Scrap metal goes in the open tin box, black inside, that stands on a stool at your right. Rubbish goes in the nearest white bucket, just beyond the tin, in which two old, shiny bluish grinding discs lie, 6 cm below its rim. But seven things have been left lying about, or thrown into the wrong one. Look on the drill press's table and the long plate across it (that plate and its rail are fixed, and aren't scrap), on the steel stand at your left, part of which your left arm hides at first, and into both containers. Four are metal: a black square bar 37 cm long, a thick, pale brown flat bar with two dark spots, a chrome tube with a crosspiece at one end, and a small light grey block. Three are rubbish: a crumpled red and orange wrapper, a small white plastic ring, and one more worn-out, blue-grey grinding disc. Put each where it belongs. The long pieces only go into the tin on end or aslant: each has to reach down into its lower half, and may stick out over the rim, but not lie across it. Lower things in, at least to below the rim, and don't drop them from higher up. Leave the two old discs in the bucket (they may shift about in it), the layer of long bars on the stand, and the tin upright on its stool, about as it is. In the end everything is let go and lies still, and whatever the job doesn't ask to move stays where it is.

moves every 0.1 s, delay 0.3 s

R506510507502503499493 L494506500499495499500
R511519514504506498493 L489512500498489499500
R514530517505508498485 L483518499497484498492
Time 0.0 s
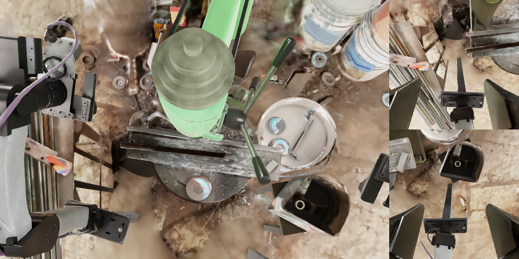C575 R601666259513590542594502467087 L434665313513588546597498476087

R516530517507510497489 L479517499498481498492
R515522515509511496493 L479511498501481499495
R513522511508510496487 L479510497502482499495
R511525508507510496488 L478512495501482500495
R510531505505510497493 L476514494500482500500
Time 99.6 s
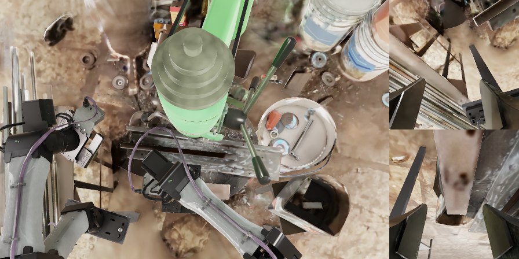C575 R504725261503600498509502600078 L426713296527591531579498438075

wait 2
R499511503500500498500
R498522506501500497500
R498530506501500497500
R499531504
R502527499
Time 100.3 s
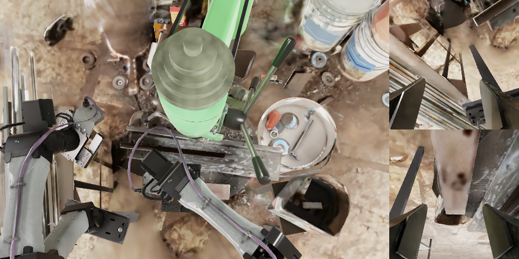C575 R504727262505600499509501600078 L426713296527591531579498438075

R505525496499500498500
R505522495
R505520495498500497500
R507518494498500497500
R508517492497500496500
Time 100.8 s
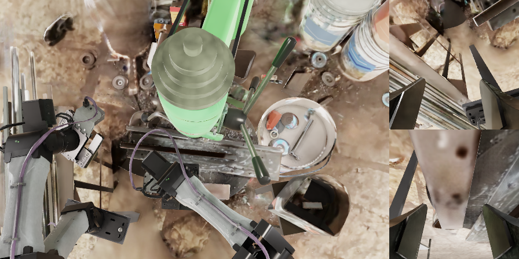C575 R503735264506600500509499600078 L426713296527591531579498438075

R508514492497500497500
R507511493497500497500
R507509493498500497500
R507508493498500497500
R507508493498500497500
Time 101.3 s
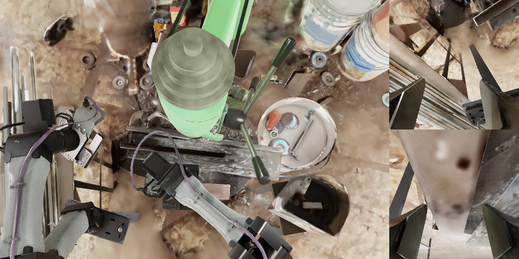C575 R504738263507600500509499600078 L426713296527591531579498438075

R507508493497500497500
R505506495498500498500
R503504497
R502502497499500499460
R501500499499500500460
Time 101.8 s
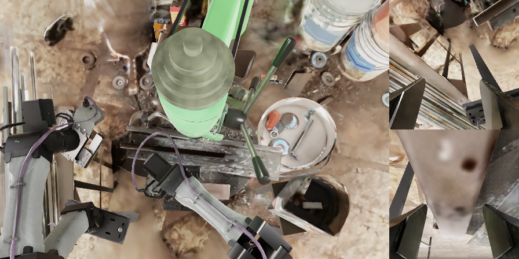C575 R505740262509600499509501600078 L426713296527591531579498438075

R500500499500500500460
R500500499500500500460
R500500499500500500460
R500500499500500500460
R500497499
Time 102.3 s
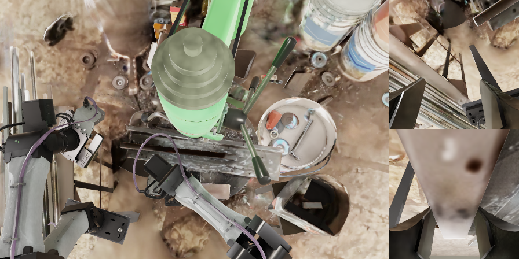C575 R505740262509600498509501600050 L426713296527591531579498438075

R500494499
R500486499
R500478500
R500469500
R500461499
R500461500
R499465501
R499469501
R500471501
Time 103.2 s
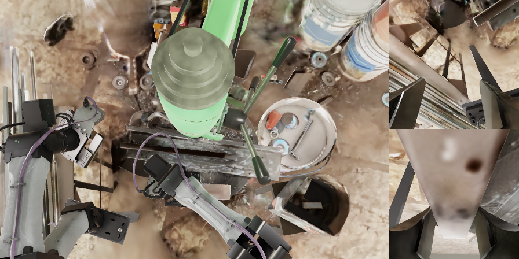C575 R505738262510599497509502600050 L426713296527591531579498438075

R499471502
R498471502
R498473502
R500478501
R501483499
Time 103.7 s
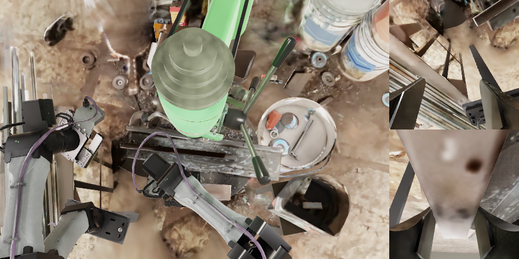C575 R505736262511599497509502600050 L426713296527591531579498438075

R501486500
R499488501
R498493502
R498498503
R498501502
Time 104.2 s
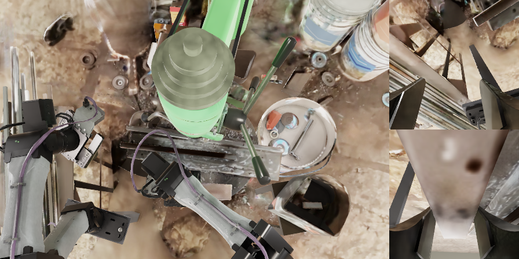C575 R506731261511599497509502600050 L426713296527591531579498438075

R499503502
R499502502
R499502502
R499502502
R499502501
R498502501
R498502501
R499502502
R499502501
R504500502504507501490
R509497503507513502490
R518494501510520502490
R527490499512524501490
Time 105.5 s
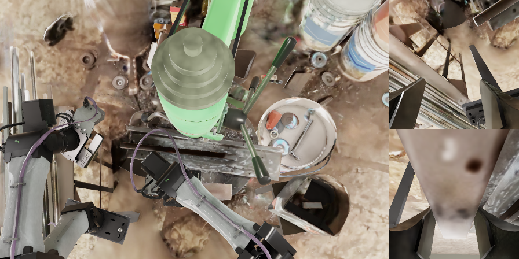C575 R505730262509600498510501600050 L426713296527591531579498438075

R533489500513526500490
R535492502514526499490
R536496502514526499490
R536499501513527499490
R537500501513527499490
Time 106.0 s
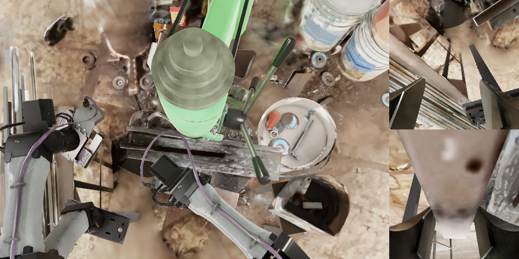C575 R513726259506599508537490593050 L426713296527591531579498438075

R537500502514527499490
R537501502515527498490
R537502502515527498490
R537503502515527498490
R538504503515527498490
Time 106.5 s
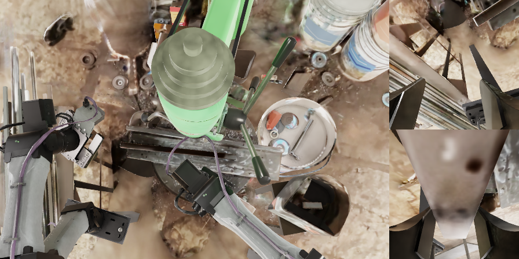C575 R524725256510598516561481577050 L426713296527591531579498438075

R539505503515527498490
R538505503515526497490
R538506503515526497490
R538507503515526496490
R539507504515527496490
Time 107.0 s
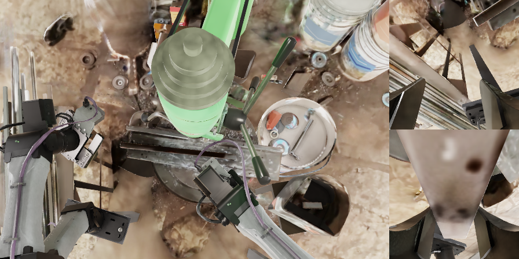C575 R536725254516596524582474551050 L426713296527591531579498438075

R539507504514527495490
R539507505514527495490
R539508505513526494490
R539508504513526494490
R539508505513526494490
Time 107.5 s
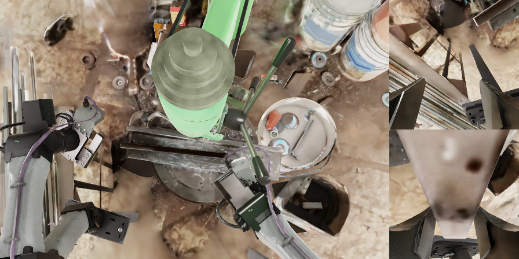C575 R547726253524593528593470520050 L426713296527591531579498438075

R540507505512527493490
R540507505512527493490
R540507504511527492490
R541508502511526492490
R541508502511526492490
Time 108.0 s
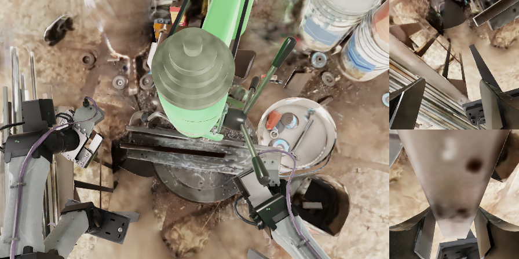C575 R557727254534590527594469485050 L426713296527591531579498438075

R542508501510526491490
R541507502510526491490
R541507502510526490490
R541508501510526490490
R542509499509527490490
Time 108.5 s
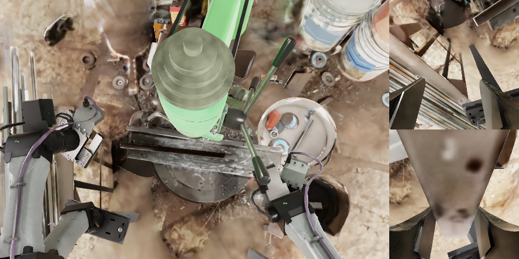C575 R569729255543588521582472450050 L426713296527591531579498438075

R542509498508527490490
R542510498508527489490
R541511497507526489490
R541512497506526489490
R542514495505526489490
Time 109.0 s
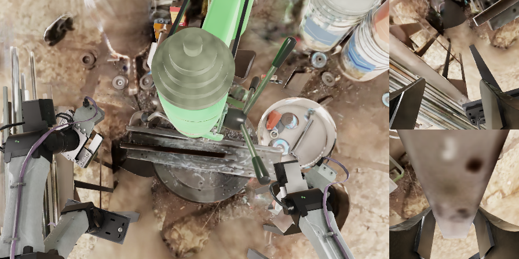C575 R580729256550585514559478423050 L426713296527591531579498438075

R542514495504526489490
R542513495505526489490
R541513496505526489490
R541512497506526489490
R541511498506526489490
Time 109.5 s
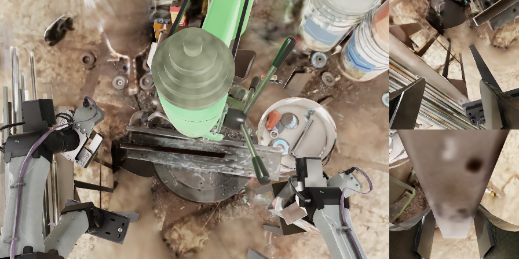C575 R591731256554584504533483407050 L426713296527591531579498438075

R542510500506526488490
R542509501506526488490
R543509502507525488490
R543509502508525488490
R543511501507525488490
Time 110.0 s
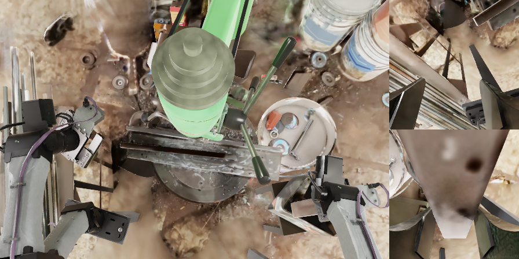C575 R602734255555583491500490401050 L426713296527591531579498438075

R543513501507525488490
R544517503507524488490
R542519503507522488490
R536516504505517488490
R527518501502511490490
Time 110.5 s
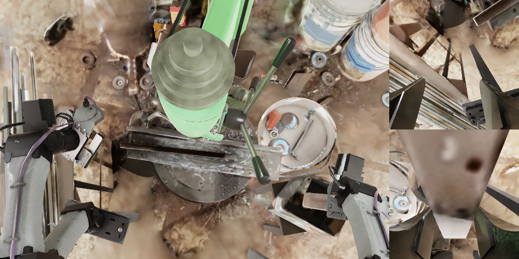C575 R614738256553583483468501405050 L426713296527591531579498438075

R520518499499507491490
R517519496497505492490
R516519493496504492490
R515518491495503492490
R514517490495503493490
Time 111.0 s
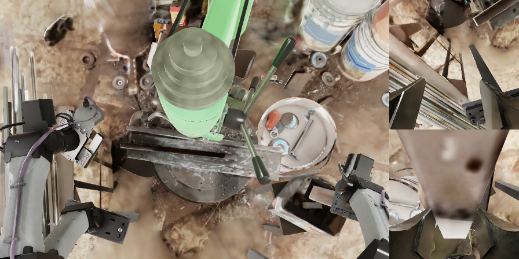C575 R619743258552583480456506411050 L426713296527591531579498438075

R512518488494503493490
R511519486494503493490
R511519485493503494490
R511517484493502493490
R510515483493502494490
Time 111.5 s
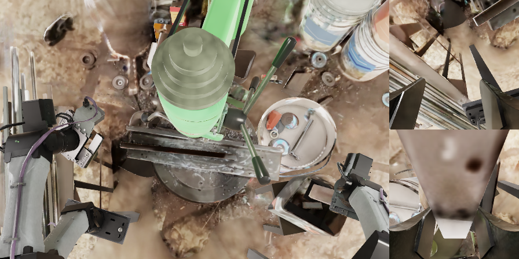C575 R621746259552583480454507411050 L426713296527591531579498438075

R509513484493502494490
R509512484493502494490
R508512483493502494490
R509512483493502494490
R508511484493501494490
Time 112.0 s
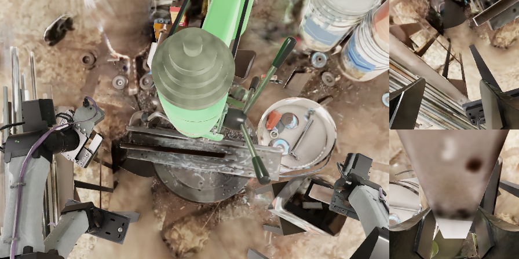C575 R621747259552583480454507412050 L426713296527591531579498438075

R507505488495501495490
R506500495497500495490
R505497499499500496490
R503498500
hold
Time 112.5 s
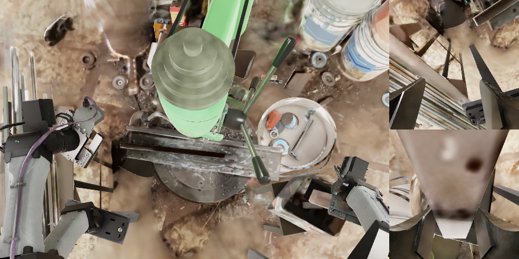C575 R622751255554580475453504412050 L426713296527591531579498438075

hold
hold
hold
R502512505503500499490
R505524511506500498490
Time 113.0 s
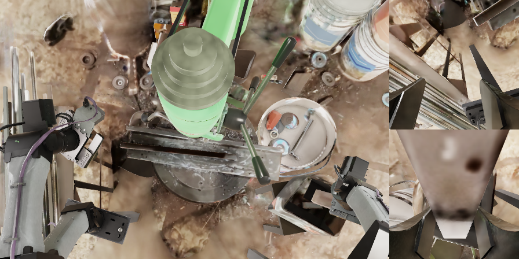C575 R624750255557578475453505412050 L426713296527591531579498438075

R505537510506500498490
R504543509505500499490
R503539508504500499490
R501538507504501499490
R498538506503501499490
R495540503502502500490
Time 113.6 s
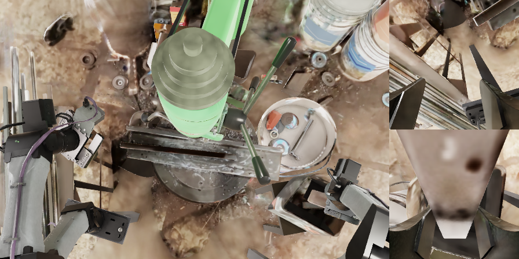C575 R624764255557578475453506412050 L426713296527591531579498438075

R490540504
R488535508502500500490
R488529514
R494519516504500499490
R497515516504500499490
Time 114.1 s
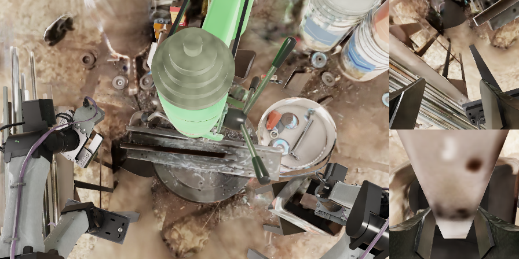C575 R621780253555578472451503413050 L426713296527591531579498438075

R497513513503500500490
R494514509
R492514505
R493511503
R494509504
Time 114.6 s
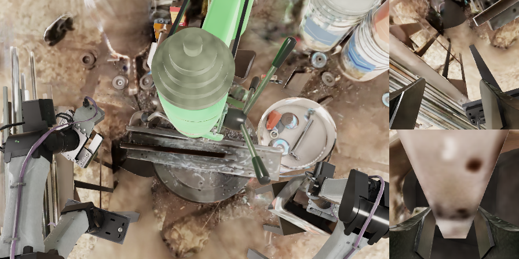C575 R619787257557578474451506413050 L426713296527591531579498438075

R495509504
R494510505500499501490
R493511504
R494508502
R495505501
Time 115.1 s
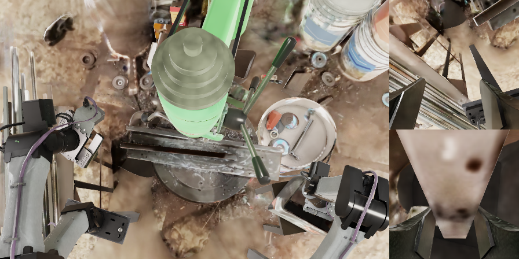C575 R618790258557578474452506413050 L426713296527591531579498438075

R497503500
R497502500
R497502500
R497502500
R497502500
R497502500
R497502499
R497501498
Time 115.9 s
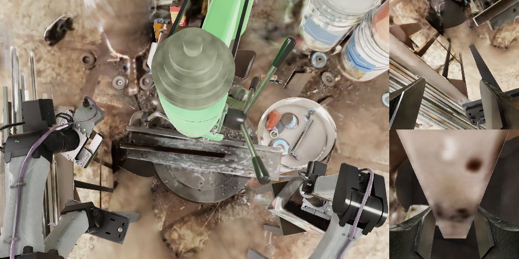C575 R617792258557578475452507413050 L426713296527591531579498438075

R497501497
R497501498
R497501497
R498501497
R498501497
R498501498
R498501498
R499500498
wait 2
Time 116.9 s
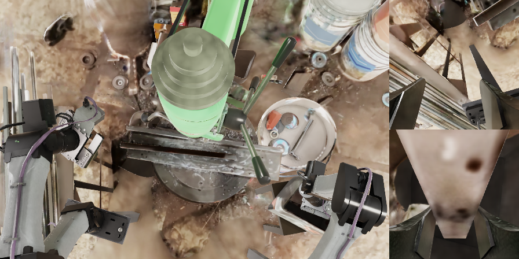C575 R616792258557578474452506412050 L426713296527591531579498438075

hold
R500500499499500501516
R500500499499500500516
R500500500499500500514
R499501502
R499501503
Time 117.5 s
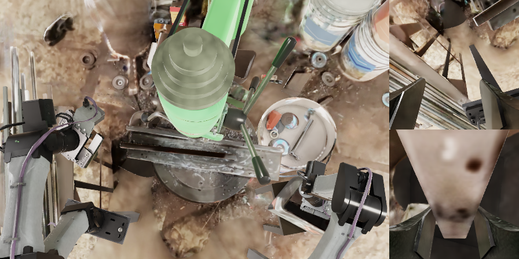C575 R616792257557578473452505412064 L426713296527591531579498438075

R499502503
R498502503
R488490497498501503500
R478479491494502504500
R475460492493501504500
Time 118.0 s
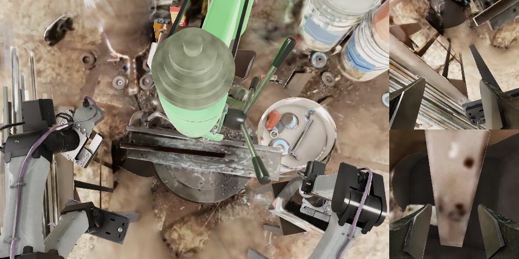C575 R617792258557577473452505412065 L426713296527591531579498438075

R477444497495501504500
R485441513500494504500
R489447524502488505500
R491465529501482506500
R492478532500477507500
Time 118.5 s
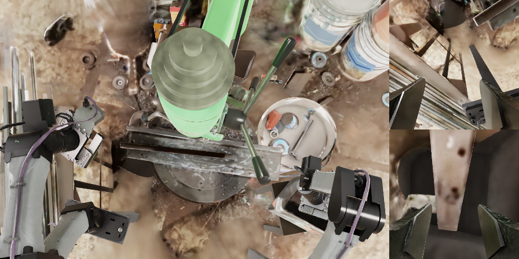C575 R612777260558577472454502411065 L426713296527591531579498438075

R494487537500474507500
R495488543501472507500
R497488551504471506494
R498488556506470505494
R498490556507470505488
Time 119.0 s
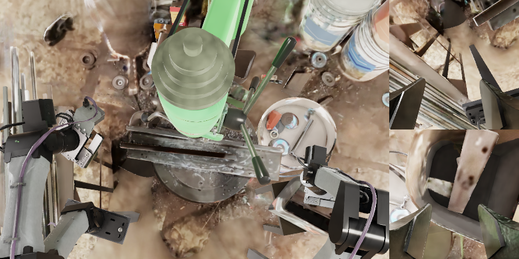C575 R609768271559580486478499402064 L426713296527591531579498438075

R498490557508469504491
R498492557508469504487
R499494557508468503491
R499498557509468503495
R500503556509468503500
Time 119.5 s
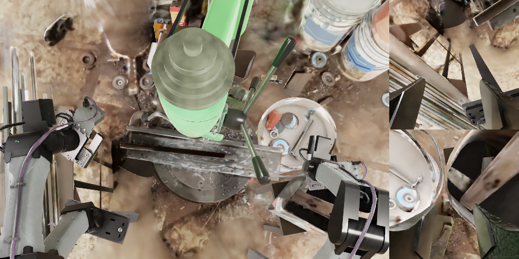C575 R609766283556583503507499400048 L426713296527591531579498438075

R499511552509469502500
R500516548508469502500
R503520544509471502500
R505521543509471501500
R505525542510472500500
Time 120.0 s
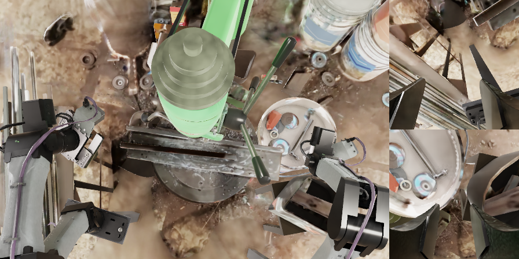C575 R607768297548584525540504408043 L426713296527591531579498438075

R504528541510471499500
R504532539510472498500
R505534538510473497500
R505522534511479497500
R503522533510482495500
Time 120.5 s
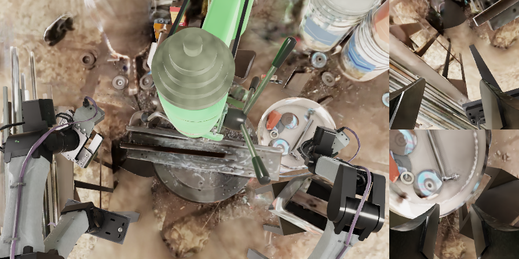C575 R608781303537585537564506423043 L426713296527591531579498438075

R502522532510484493500
R503525532509486491500
R500520525508488493500
R499515523507491494500
R499510525508492495500
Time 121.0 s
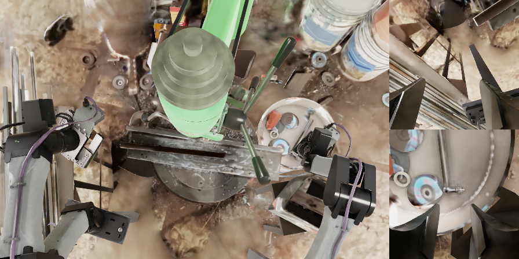C575 R610794308534583544576504435043 L426713296527591531579498438075

R499509525508494496500
R499509520507495496500
R499509516506496497500
R499508516506496496500
R500507516506496496500
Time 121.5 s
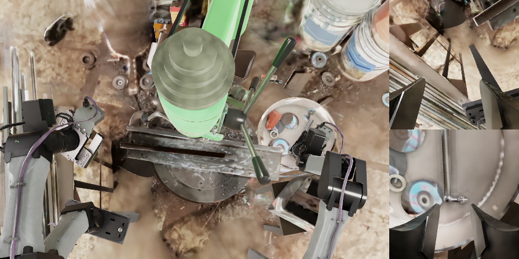C575 R609801310533582546579502439043 L426713296527591531579498438075

R500507516506496496500
R500507516506496496500
R501504515507496497500
R501501514507496497500
R501499513507497497500
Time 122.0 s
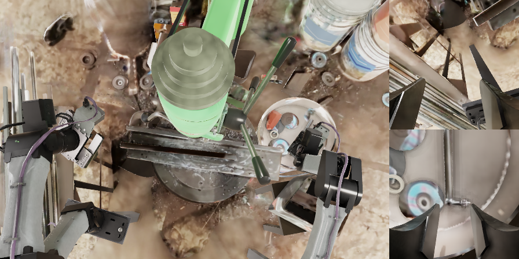C575 R608805311534582546580501440043 L426713296527591531579498438075

R501499513506497497500
R501499513506497497500
R501500512506497497500
R501499512506497498500
R500498510505498498500
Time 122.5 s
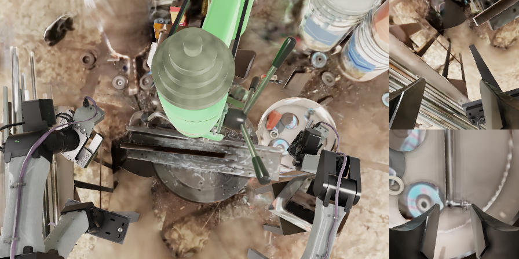C575 R608805312534582547580500441043 L426713296527591531579498438075

R501496510505499499500
R500496508504499500500
R500498505
hold
hold
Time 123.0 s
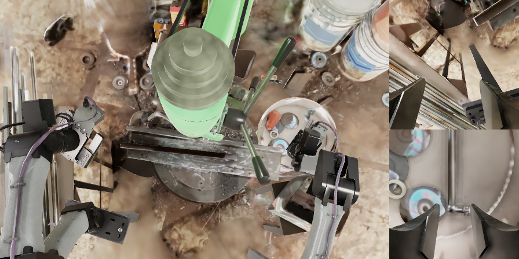C575 R609805314535579551582501442043 L426713296527591531579498438075

R498501498
R498502498
R498502498
R499501498
R499501498
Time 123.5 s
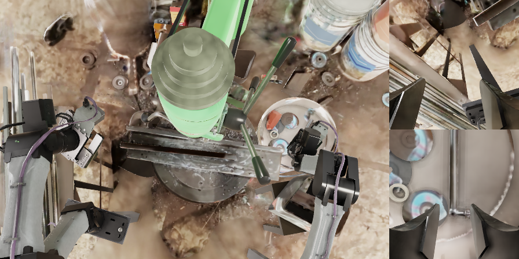C575 R609805315535578552582502443043 L426713296527591531579498438075

R500501498
R499501498
R500501498
R502511501
R504521503498501500500
